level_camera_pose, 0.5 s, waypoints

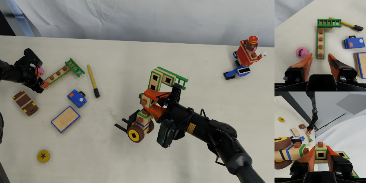R 30 687 328, -82 15 56, 18 -86 48, 31. L -379 936 537, 36 87 34, 68 1 -74, 50. Camera 989, 0 89 46, 100 0 0
R508672332418515556518414548031 L405734384536587534568501426050

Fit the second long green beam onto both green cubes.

R508672332418514556518414548000 L409743387536587534567501426049
